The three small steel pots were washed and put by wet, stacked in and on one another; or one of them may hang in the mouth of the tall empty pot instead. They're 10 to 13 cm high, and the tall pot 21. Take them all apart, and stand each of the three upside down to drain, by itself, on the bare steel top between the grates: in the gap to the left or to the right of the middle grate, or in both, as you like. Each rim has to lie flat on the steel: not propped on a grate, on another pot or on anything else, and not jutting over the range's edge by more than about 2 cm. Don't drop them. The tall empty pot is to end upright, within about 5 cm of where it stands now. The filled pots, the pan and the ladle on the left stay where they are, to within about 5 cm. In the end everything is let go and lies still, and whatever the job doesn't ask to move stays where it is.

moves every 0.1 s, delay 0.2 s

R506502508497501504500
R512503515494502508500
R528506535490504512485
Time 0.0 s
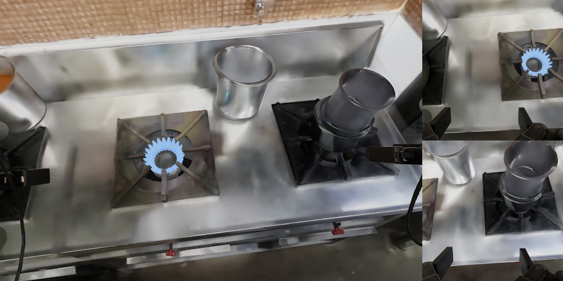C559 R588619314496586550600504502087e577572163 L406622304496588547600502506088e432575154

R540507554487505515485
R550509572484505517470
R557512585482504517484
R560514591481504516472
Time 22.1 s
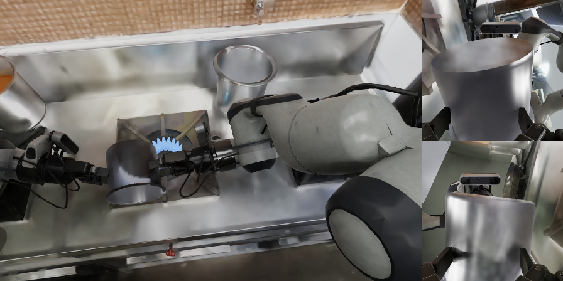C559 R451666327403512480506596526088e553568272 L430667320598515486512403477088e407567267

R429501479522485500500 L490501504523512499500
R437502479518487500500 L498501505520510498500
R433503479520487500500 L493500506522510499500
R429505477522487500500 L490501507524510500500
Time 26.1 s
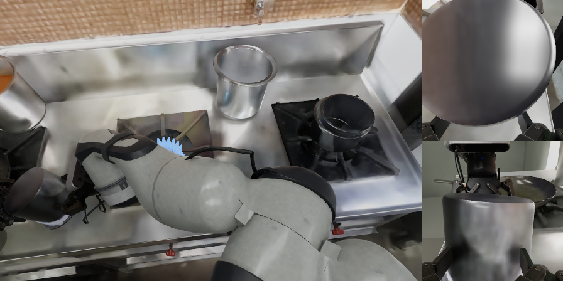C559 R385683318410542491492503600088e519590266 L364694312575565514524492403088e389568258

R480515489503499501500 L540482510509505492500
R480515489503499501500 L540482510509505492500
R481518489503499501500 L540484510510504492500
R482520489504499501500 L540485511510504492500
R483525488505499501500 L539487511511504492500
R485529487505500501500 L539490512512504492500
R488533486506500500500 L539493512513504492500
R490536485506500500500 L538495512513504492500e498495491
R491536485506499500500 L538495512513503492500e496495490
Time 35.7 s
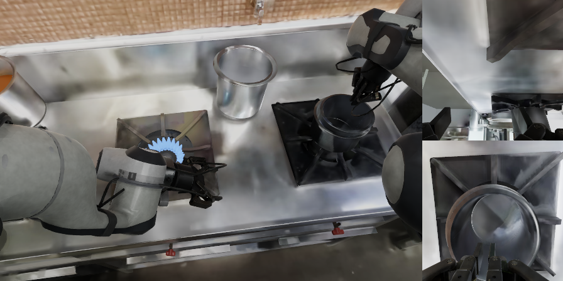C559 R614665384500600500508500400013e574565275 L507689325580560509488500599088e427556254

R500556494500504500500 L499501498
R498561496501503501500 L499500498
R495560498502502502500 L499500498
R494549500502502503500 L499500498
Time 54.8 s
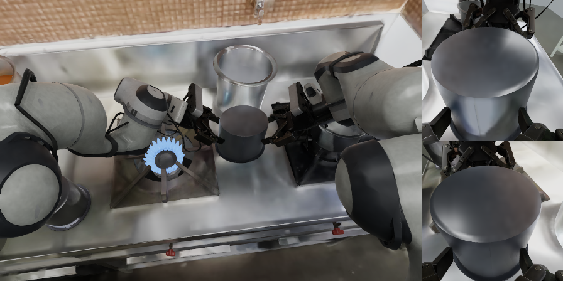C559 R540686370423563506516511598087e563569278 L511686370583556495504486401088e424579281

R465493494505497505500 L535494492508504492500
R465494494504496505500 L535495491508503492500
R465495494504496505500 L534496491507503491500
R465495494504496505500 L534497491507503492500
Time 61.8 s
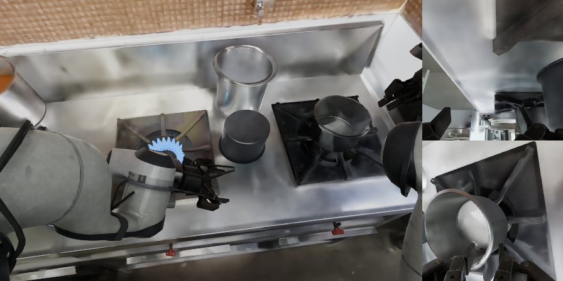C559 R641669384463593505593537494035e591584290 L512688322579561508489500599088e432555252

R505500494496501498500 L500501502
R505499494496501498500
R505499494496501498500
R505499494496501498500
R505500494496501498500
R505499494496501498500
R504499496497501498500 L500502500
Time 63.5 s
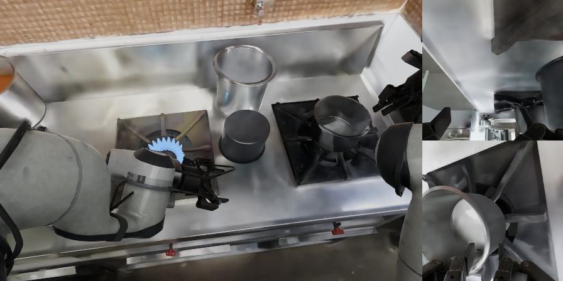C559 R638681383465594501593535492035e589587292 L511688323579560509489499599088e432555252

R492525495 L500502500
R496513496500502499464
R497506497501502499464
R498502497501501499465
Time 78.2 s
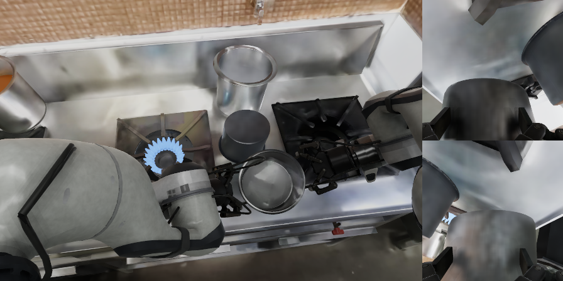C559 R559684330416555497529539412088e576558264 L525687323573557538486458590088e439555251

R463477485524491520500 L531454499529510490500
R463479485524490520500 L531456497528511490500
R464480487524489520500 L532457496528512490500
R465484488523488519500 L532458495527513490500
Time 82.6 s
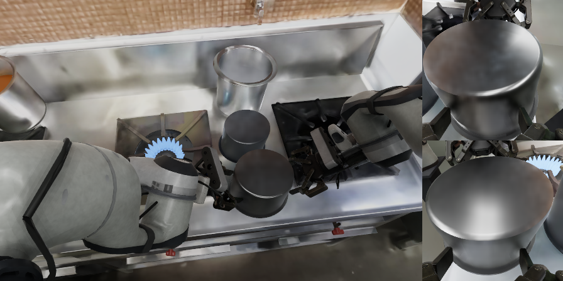C559 R554692329423562487491509599087e579558265 L520689323576563515523495403088e440555250

R464505485505495506500 L532502501504503497500e515508508
R465503485504494506500 L533500500503502497500e515507507
R465501485502494506500 L533497500502502497500
R465500485502494506500 L532494501501502497500
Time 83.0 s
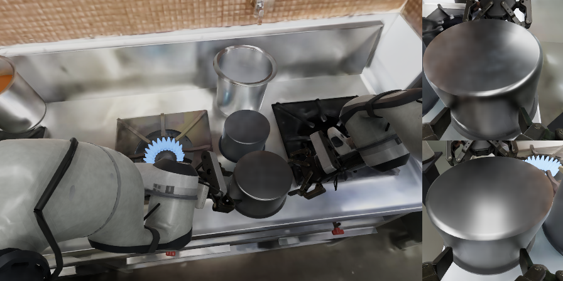C559 R554694328423562490491505600088e578558265 L519692323576563517523499403088e440556251

R465499485501495506500 L531492501501503496500
R465499485501495506500 L531492501501503496500
R465499485501495506500 L531492501501503496500
R465499485501495506500 L531492501501503496500
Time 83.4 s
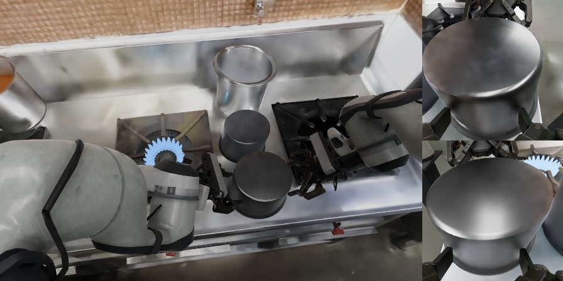C559 R554694329422562491491504600088e578558266 L519692323576563517523499403088e441557252

R465499485501495506500 L531492501501503496500
R466499485501495506500 L531492501501503496500
R466499485501495506500 L532492501501503496500
R466499485501495506500 L532492501501503496500
R466499485501495506500 L532492501501503496500
R471509485502495506500 L531499500502503496500
R476519486503495505500 L530506500503503495500
R477526485503494505500 L532514499503503495500
R478530485504494504500 L533519500503503495500
R479528487503495503500 L532518502503503495500
R480524490503496503500 L531514504503502495500
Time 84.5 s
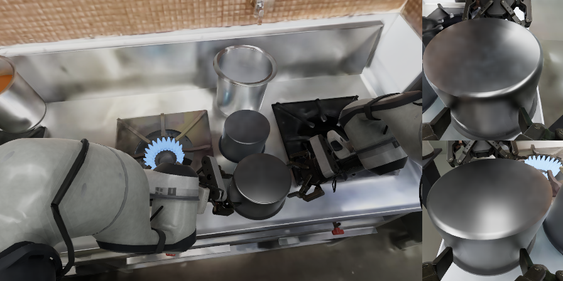C559 R554698327422562491490501599087e578560267 L520696321576562519523501403088e442558254

R481519492502496503500 L529511506502502496500e520514513
R482516494502497503500 L526508507502502497500e520512508
R485514495502497502500e505507509 L522506507502501498500
R488515496503497502500e506507509 L517508507
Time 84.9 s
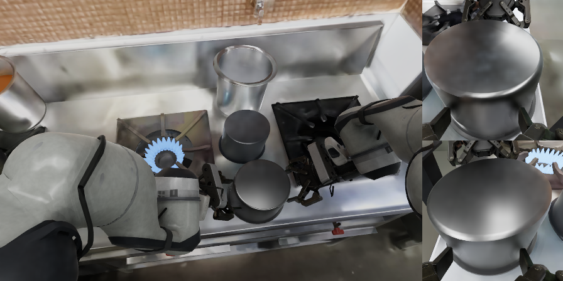C559 R554703327423563492490501600088e578562271 L520702321577561519522502403088e444560258

R493516497503497501500 L510511506501500500500
R499517498503498500500 L504514505500500502500
R507512498502497499500 L496510503e512504500
R515508499502498499500 L488505502e508499495
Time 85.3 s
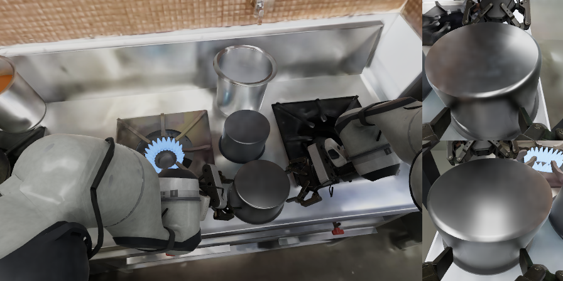C559 R555704327422563493490499600087e580562271 L520703321577561520523503403088e446561258

R522500500502498499500 L481497500
R529494500501497499500e516499496 L476489496
R530473499501496499500e516489482 L472467491
R528453498501497500500 L469446488
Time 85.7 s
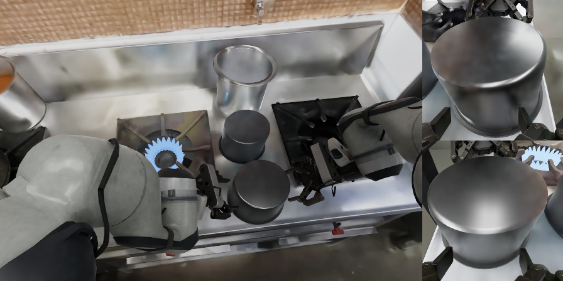C559 R559704328423563494491498600087e582562270 L516704322576562521524504403088e445560256

R527435499 L466427486
R527425498 L464416485
R526435496 L466425484
R524450495 L470438484
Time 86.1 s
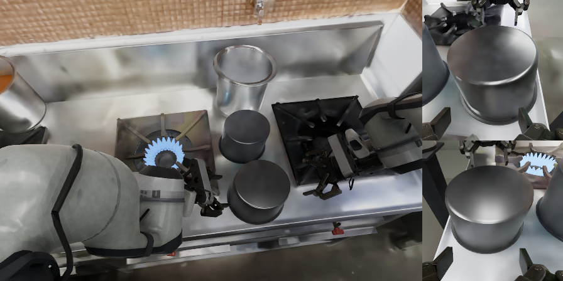C559 R568689330422562494490497599087e586558263 L509690321576562520522504403088e440554245

R516474494 L479462486
R508493494498497499500 L487480489
R502505494498497499500 L493493493
R500509495497497499500 L496498496
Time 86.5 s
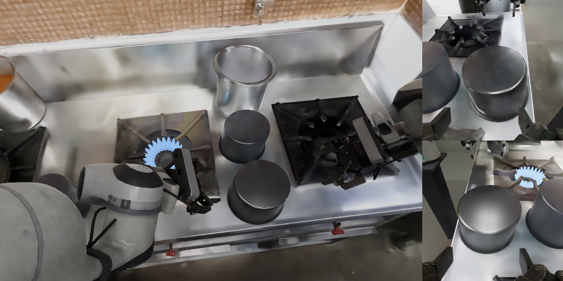C559 R574674330422562496491495599087e587553253 L502674318576562522523506403088e432548229

R500509495498497499500 L497498498
R500509495498497499500 L498498499
R500509495498497498500 L498497500
R500509495498497498500 L498497500
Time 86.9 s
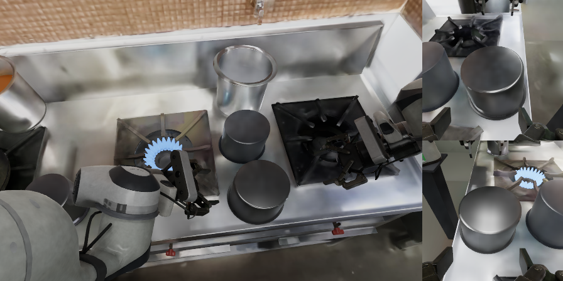C559 R574674330422562496491495599087e587553253 L502675317576562521523505403088e432548227

R500509495498497499500 L498497500
R500509496498497499500 L498497500
R500509496498497499500 L498497500
R500509496498497499500 L498497500
R500509496498497499500 L499496501
R500509496498497499500 L501496501
R500508497498497499500 L502496501
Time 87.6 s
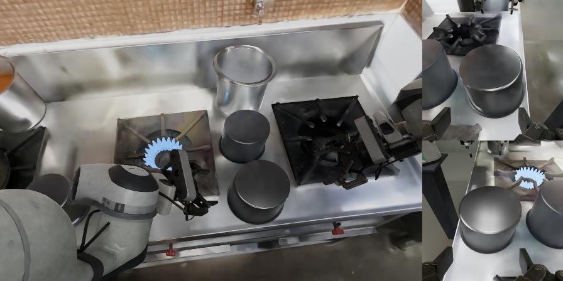C559 R574675329422563495490496599087e587553253 L501675317575563520523503403088e431548228

R500507498 L502496500
R500505500 L502496500
R500502501 L502496501
R500501502 L502496501
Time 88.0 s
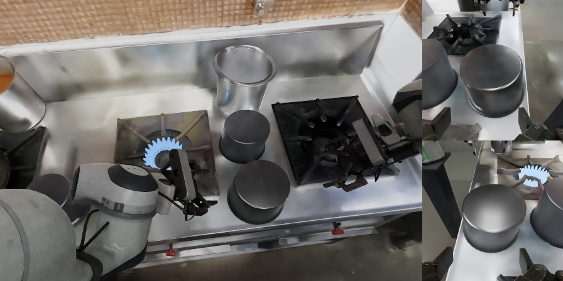C559 R574676328423563493489498599087e587553254 L501675317576563520523503403088e431547228

R500500502 L502496501
R500500502 L502496501
L502496501
L502496501
L502497500
L502498500
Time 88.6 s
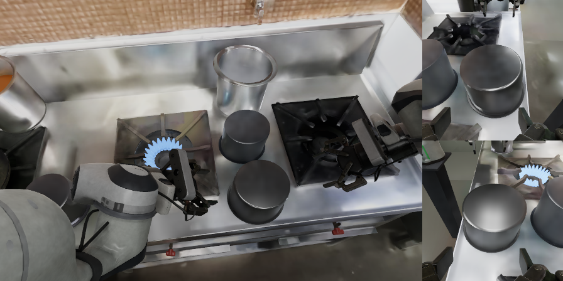C559 R574676329423563493489497599087e587553254 L501674317576562520523503403088e431547227

hold
hold
hold
hold
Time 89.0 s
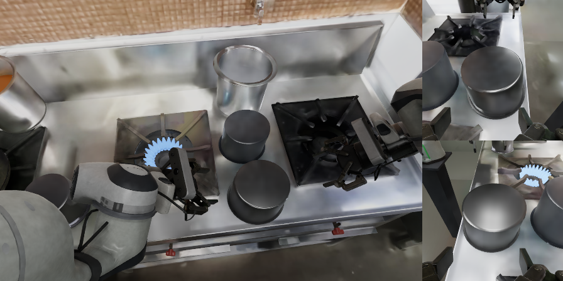C559 R574676329423563492488498599087e587553255 L501674318576562520523503403088e431547227

hold
hold
hold
hold
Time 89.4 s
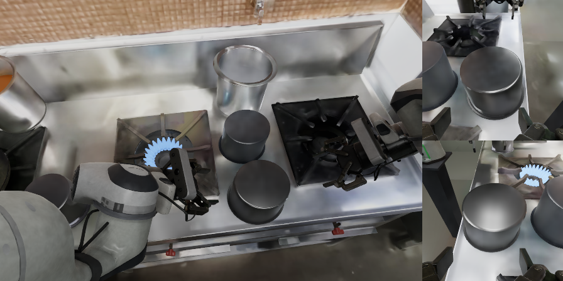C559 R574677329423563492488498599087e587554255 L502674317576562520522503403088e431547227

hold
hold
hold
hold
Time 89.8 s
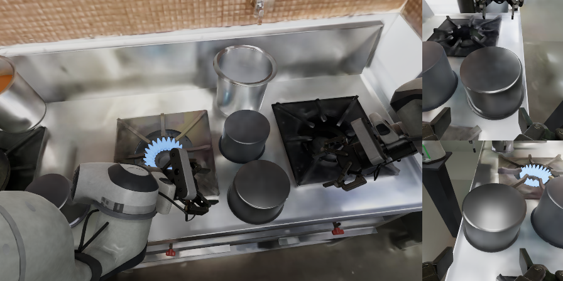C559 R574677329423563492488498599087e587554255 L502674317576562520522503403088e431547227

hold
hold
hold
hold
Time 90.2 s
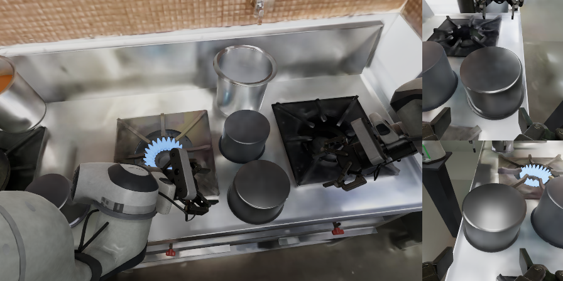C559 R574677329423563492488498599087e587554255 L502674317576562520522503403088e431547227

hold
hold
hold
hold
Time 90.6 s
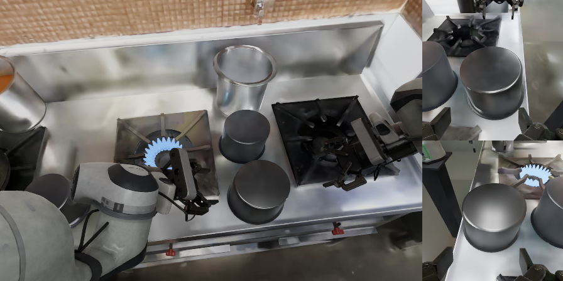C559 R574677329423563492488498599087e587554255 L502674317576562520522503403088e431547227

done
